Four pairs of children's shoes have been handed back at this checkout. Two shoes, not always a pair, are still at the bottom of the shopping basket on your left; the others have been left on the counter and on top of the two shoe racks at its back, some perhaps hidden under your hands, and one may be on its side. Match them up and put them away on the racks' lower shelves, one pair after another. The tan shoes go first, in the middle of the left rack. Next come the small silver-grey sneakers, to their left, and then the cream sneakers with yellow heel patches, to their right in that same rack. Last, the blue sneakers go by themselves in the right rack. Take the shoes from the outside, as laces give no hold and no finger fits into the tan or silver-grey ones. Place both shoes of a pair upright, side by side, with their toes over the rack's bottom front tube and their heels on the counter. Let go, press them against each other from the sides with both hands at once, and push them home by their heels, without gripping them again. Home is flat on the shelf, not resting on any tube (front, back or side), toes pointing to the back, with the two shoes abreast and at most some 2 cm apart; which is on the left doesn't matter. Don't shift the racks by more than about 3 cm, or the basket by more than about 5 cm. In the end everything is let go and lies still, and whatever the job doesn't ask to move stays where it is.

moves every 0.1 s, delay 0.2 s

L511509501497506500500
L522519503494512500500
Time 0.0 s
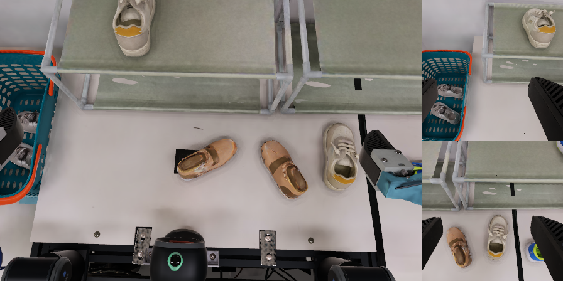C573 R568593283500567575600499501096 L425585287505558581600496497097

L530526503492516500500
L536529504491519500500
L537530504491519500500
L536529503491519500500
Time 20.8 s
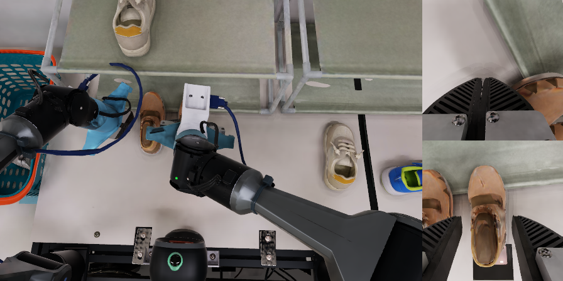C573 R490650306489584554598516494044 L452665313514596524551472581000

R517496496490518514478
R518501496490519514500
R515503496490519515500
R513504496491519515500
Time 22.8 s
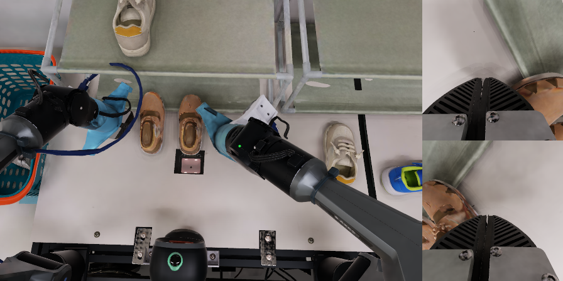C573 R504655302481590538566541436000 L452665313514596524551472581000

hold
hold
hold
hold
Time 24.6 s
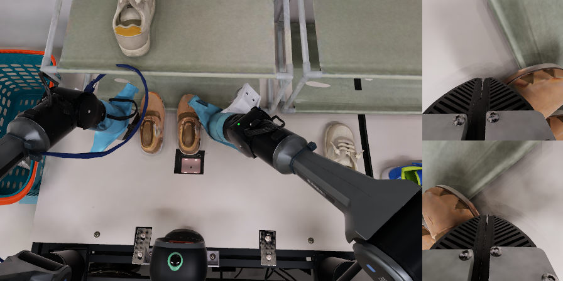C573 R497665313469586540571550450000 L456665313515596525549471582000

R486505498 L515500498
R491506498 L510501498
R492506498 L509501498
R492506498 L509501498
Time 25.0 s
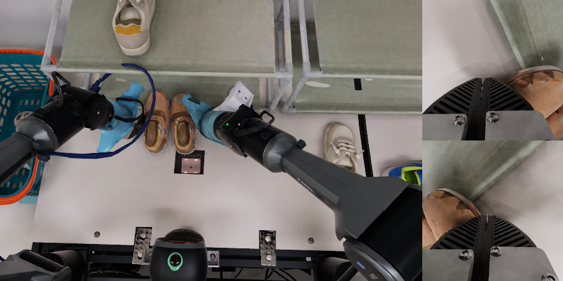C573 R494665314469586541571549449000 L458665313514596526548471583000

R491506498 L509501498
R492506498 L509501498
R502503494500496498500 L497499494499503500500
R513501490500495497500 L485497491498503500500
R515500480500490494500 L480495481496503500540
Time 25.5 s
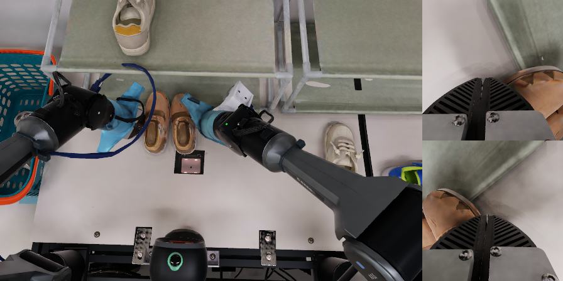C573 R494665314469586541571549449000 L458665313513596526548471583000

R514497474500488492500 L476493472495502501540
R506494468501485489500 L477492462493501502540
R501495461501483486500 L479491457492501502540
R497497459502481483500 L478490456491501502540
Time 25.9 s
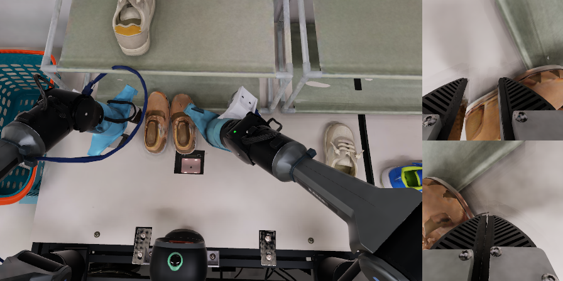C573 R497664308470587538577546456000 L454663309515596524550472582036

R496498460503482482500 L477489457491500502538
R492499464505483482500 L474486461493499502522
R487499469506485482500 L471485464494499503509
R480501477508487482500 L467484472495498503500
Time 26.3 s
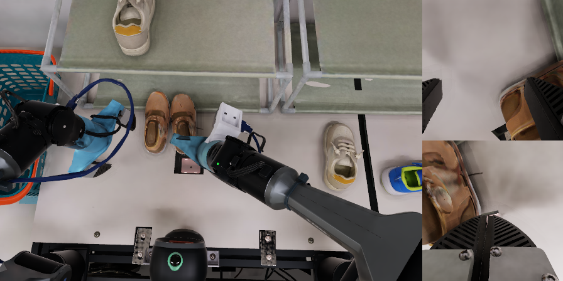C573 R494663294477591534591533475000 L448659298513598517551479583091

R477506483509489481500 L464483477496498504500
R478515492510492481500 L461483485498497504500
R479520498511494480500 L460481492500497505500
R489515502508497486500 L459481499502496505500
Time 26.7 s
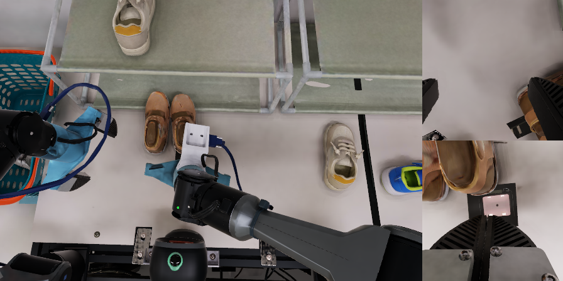C573 R486663286486591539598518492000 L439653292511598515548482586095

R498508503505499491500 L459481504502496506500
R503502504503500495500 L458484506502496506500
R504501504502501496500 L457486507502497506500
R504501504501500497500 L457489507502497506500
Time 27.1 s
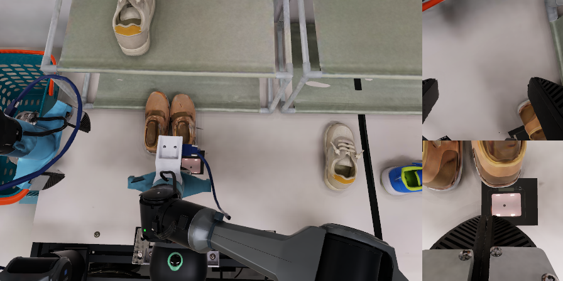C573 R481667285495589545600507499000 L427647293507598518543481588095

R504502504501500497500 L457492507501497506500
R503501503 L457496507500497506500
R502501502 L456498507499498507500
L456501507499498507500
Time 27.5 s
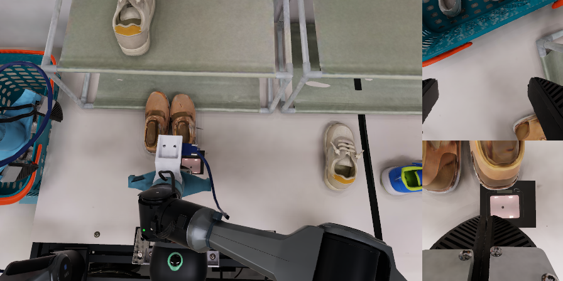C573 R481667286496589545600505498000 L414643297501598522540480589095

L455503507499499506500
L455507507499499506500
L456510506499500506500
L458515504498500505500
